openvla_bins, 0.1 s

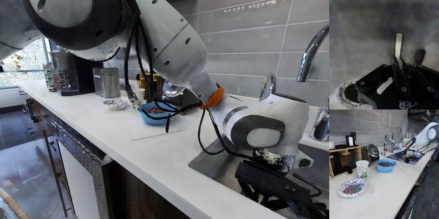R 275 295 457, -1 95 32, -76 -21 61, 9. Camera 437, 0 -95 -31

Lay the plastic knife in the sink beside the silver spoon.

128 129 128 128 128 128 0
